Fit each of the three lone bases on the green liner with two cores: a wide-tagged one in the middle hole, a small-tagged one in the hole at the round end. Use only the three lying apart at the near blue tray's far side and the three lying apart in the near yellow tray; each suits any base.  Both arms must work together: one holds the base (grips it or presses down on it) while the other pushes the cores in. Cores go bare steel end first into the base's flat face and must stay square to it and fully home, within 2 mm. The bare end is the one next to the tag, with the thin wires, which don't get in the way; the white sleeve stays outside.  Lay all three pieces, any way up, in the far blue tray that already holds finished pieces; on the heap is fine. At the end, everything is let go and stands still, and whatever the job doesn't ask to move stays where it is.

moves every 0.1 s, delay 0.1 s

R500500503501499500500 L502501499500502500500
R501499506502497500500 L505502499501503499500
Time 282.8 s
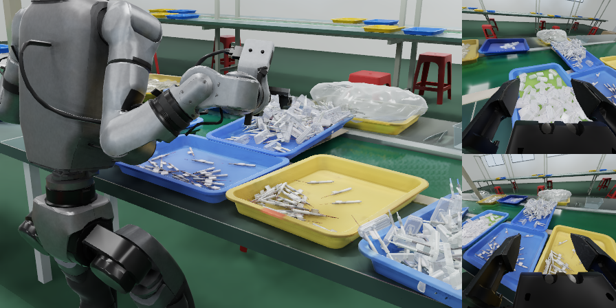C518 R515550479527525593595507470080e462556437 L420554579586528544548491413080e384562520

R502497523506491501500 L519508495501511498500
R503495538509485502500e525499503 L531513492501519497500
R498493557510477503500e536500509 L549522488497523505477e501497514
R492493569511472504500 L560528485493522513477e502493525
R483493577508469504492 L562530483490512526469
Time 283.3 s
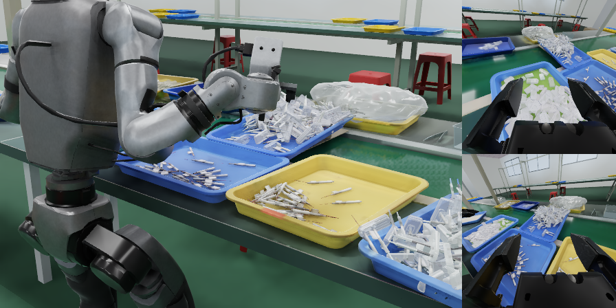C518 R516548494507515599599511491080e471556441 L432560576592531525529490405064e386562523

R475497576504468503492 L557530484490502534480
R466503572499468499483 L542528486494493538489
R460508568496468497486 L530531491499492532500
R471508542496479496492 L513523493499493521500
R485507518497490498500 L504511496499494513500
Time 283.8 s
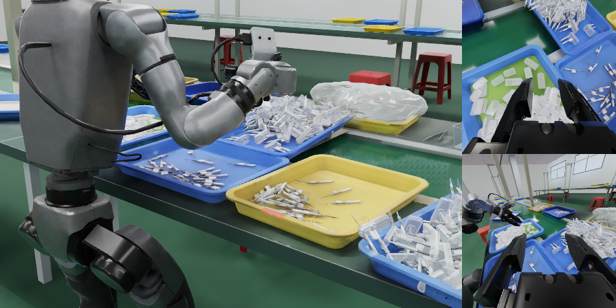C518 R504546525462509592592511537062e487556457 L453571571571568518530494405039e394557540

R478511520495486494486e513492509 L502508499500494509500e490477519
R463514535493475489486e521486525 L505510500501493509500e493479519
R454526536489467482478 L507510490497497504500e490483514
R455538527486466478485 L507508489496499500500
R473551508482468472482 L506503495498500498500
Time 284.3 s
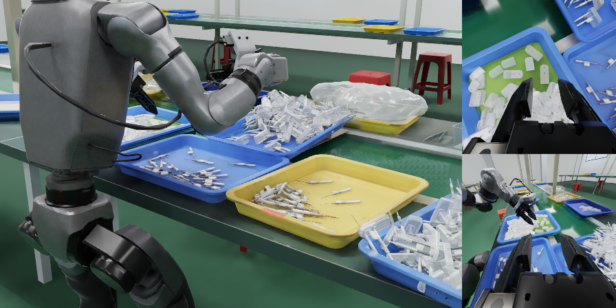C518 R490553538436525573576504565040e495551466 L453578571558578524537500407039e393552544

R488555496482469468489 L504500498
R512554484482473465490e519473515 L502497501
R528549478483475464495e518471513 L502497501e492490504
R547538473484479464500 L502497501e490488505
R554529472485481466500 L503497500
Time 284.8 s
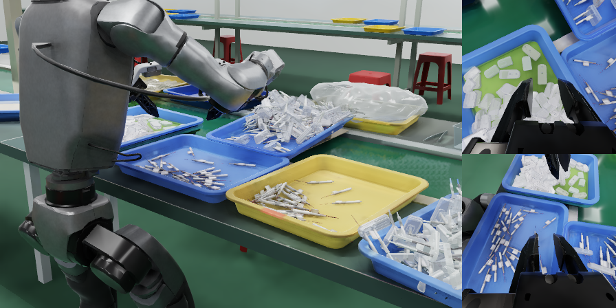C518 R491575533437572531542498591023e502542475 L454579570558578524537500407039e392551545

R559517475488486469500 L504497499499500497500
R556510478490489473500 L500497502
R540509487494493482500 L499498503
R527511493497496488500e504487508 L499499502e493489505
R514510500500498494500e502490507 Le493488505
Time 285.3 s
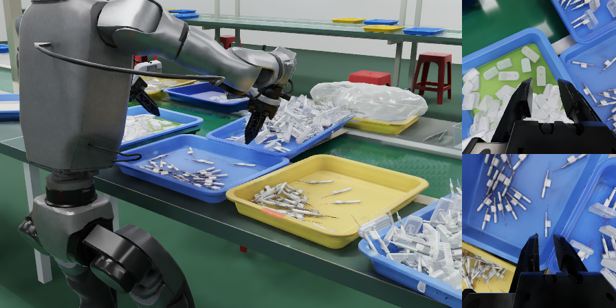C518 R512585522467594506524502597023e505535479 L454578570560577524537500407039e390549546

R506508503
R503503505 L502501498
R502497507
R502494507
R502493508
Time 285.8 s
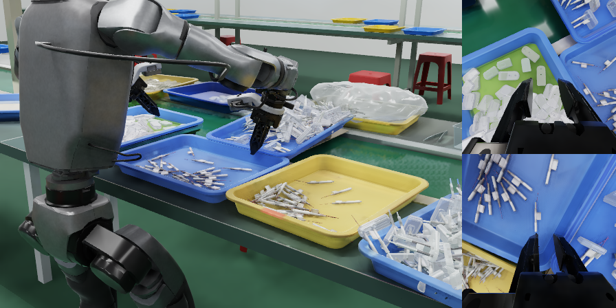C518 R513588521468595505523503597023e505534480 L454579570560577523537499407039e388547547

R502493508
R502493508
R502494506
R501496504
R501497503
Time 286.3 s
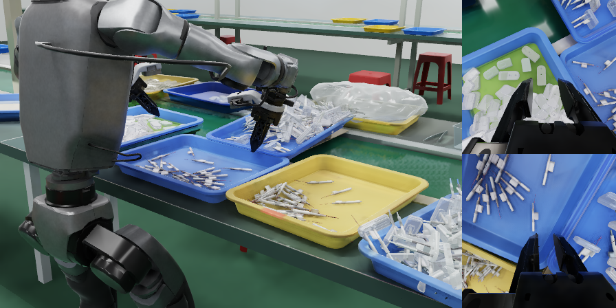C518 R513587523469595506523501597023e505534480 L454579570560577523537499407039e388546547

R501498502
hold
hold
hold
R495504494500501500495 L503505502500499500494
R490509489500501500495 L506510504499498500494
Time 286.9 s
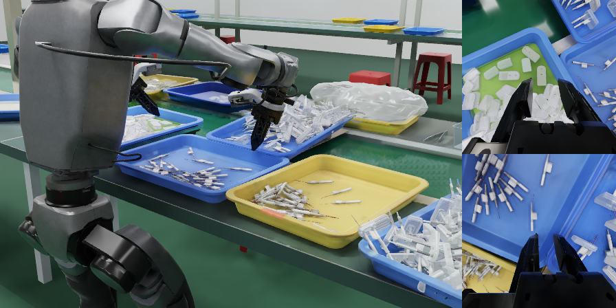C518 R514587523469595507523500597022e505534480 L454579570560577523537499407038e388546547

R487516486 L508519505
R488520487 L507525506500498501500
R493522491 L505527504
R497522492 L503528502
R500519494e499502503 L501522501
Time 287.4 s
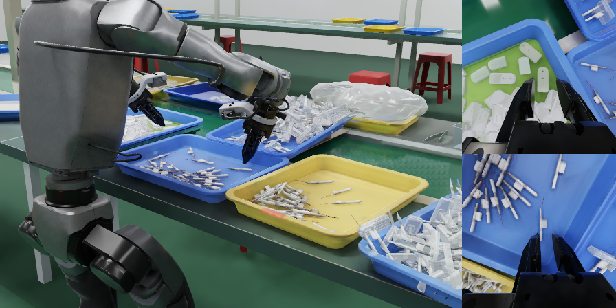C518 R509594519468594509525499597019e505537474 L457587572559577524540498408033e391549546

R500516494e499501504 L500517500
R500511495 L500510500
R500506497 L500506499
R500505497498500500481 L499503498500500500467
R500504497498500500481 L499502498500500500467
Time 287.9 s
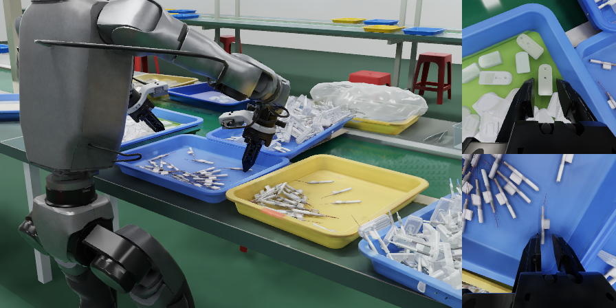C518 R509597519469595508524499597014e504537475 L458592573559577524540498408027e391550545

R499505497498500500492 L500502498500500500481
R499504495 L500502498500500500481
R499503495 L499502498500500500481
R499503495 L500501498
R499498495 L500495498
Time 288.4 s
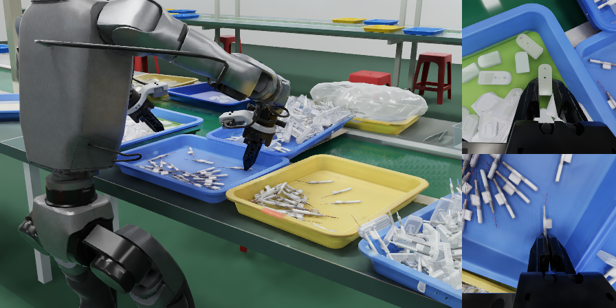C518 R509597519469595508524499597004e504537475 L458592572559577525540499408020e391550545

R500492495 L500490498
R500481495 L500479499
R500473497 L501468500
R498468502502503501497 L502465504504500500490
R496468507504506503497 L501467507509499502490
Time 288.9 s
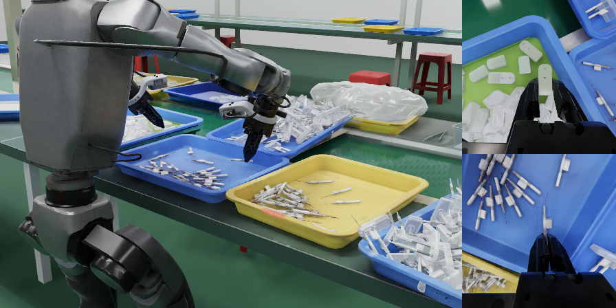C518 R509591518469595507524501597004e506534473 L457586572558577525540499408020e391549546

R493472515508513508497 L502475515521498506490
R491475521511519512497e503491493 L503481520530497509490
R490476527513525516497e502495493 L506481524541498510490
R490476527512528519497 L507479527547498511490
R487475529511529523497 L511472524550500509490
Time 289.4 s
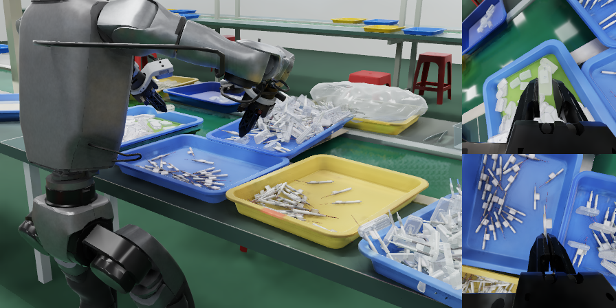C518 R506579526460587528547493588004e507531469 L459577579549568555541538417020e396549548

R488473528510529525497 L515468519550502507490
R487473526508528528497 L519464512550505504490
R487473525507526530497 L522462506550507503490
R486473523505524533497 L524462499550509501490
R485474521503522534497 L525462493549511500490
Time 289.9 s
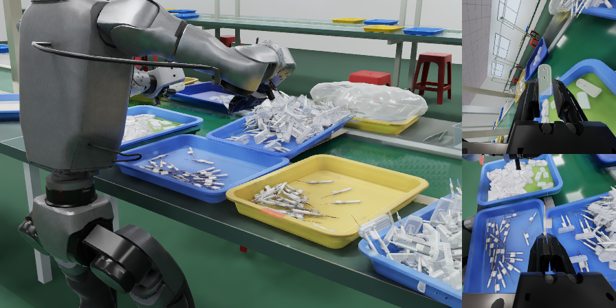C518 R500569537448563557579510561004e506534469 L466564586549519585532587463020e402549550

R483474518500517537497 L527464484548514498490
R482475515498514538497 L527465478547516496490
R481476512496509539497 L527468471545518495490
R480474511497505538497 L526470467544520494490
R480478511497501532497e492510518 L522477467538519494490
